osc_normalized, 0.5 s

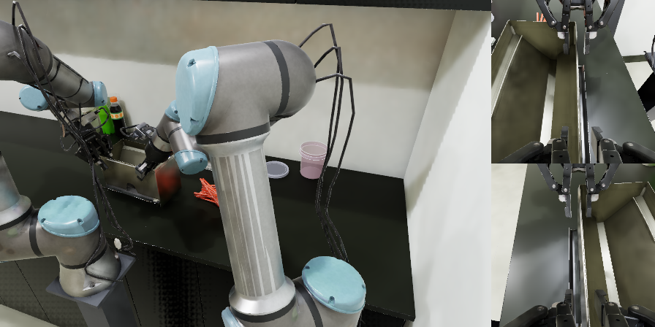R 306 316 135, 6 57 -82, 99 -11 -1, 30. L 321 469 134, -6 -57 -82, -99 11 0, 30. Camera -422 -276 744, 79 27 -54, 31 -95 -1

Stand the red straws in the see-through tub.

[-0.031, -0.254, 0.424, -0.005, -0.010, -0.001, -0.60, 0.031, 0.251, 0.429, 0.000, 0.003, 0.000, -0.60]
